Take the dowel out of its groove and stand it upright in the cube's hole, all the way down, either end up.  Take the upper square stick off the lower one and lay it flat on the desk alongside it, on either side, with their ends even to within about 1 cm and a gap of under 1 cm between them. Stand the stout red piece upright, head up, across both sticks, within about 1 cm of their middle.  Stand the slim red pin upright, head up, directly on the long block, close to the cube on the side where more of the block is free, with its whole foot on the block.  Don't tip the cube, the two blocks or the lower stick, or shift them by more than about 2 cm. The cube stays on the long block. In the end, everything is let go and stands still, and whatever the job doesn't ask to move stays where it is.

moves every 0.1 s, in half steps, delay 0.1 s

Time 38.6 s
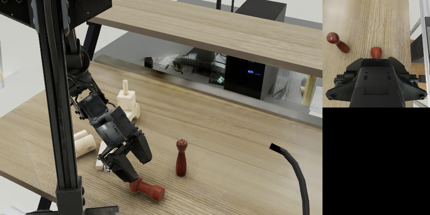C533 R492614374557576470546501589039

R500532498
R500544496500500502500
R500538496
R502528496
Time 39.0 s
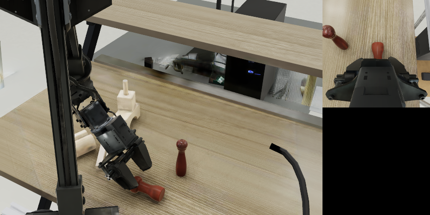C533 R491620375556577471547499588039

R501518494
R501512494
R500506496500498502461
R500504496500498502461
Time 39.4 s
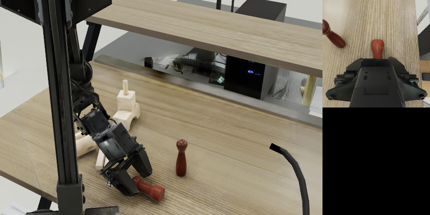C533 R491622375556577471547500588027

R502504496500498500474
R500504496500498500474
R500502496500500502474
R498484496
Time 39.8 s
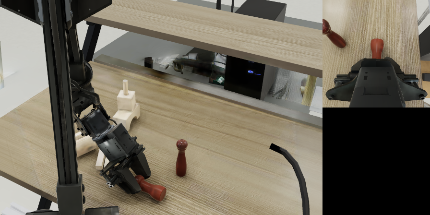C533 R492622375557577471546499589027

R496466498498502504490
R493470507501496512490
R490478519508490519490
R490480521507488525490
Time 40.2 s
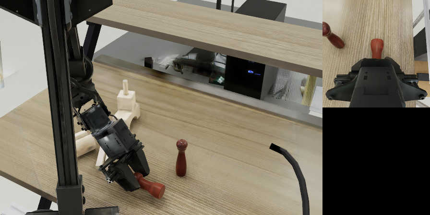C533 R491619374552580470543505590027

R490476521507486531490
R492476521507484531490
R491478525507484531490
R489480525507484531490
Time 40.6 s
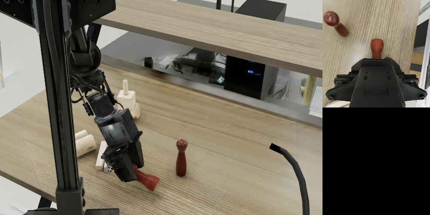C533 R488617376535590475530514594027

R491482527507486531490
R492482521503486530490
R490482515499486530490
R490488515499486532490
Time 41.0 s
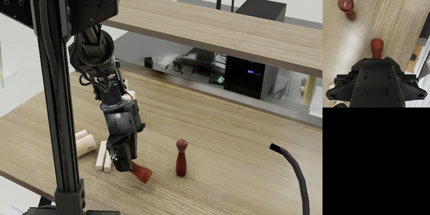C533 R485615380516596478515520597027

R490492519497486532490
R490492519499486532490
R490488521501486532490
R490488519500484534490
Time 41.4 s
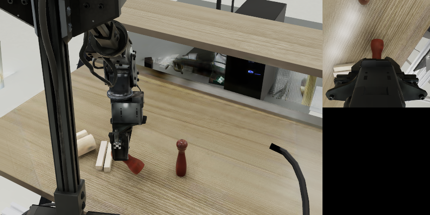C533 R483613383495598480499520598027

R490488523502484534490
R490490521501486532490
R490488521501486532490
R490488521501484532490
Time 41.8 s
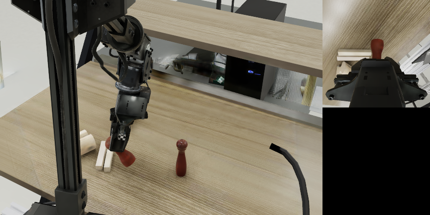C533 R480611387474594478483518597027

R490490521500484534490
R490490521500484534490
R490490519501484532490
R490490519501484532490
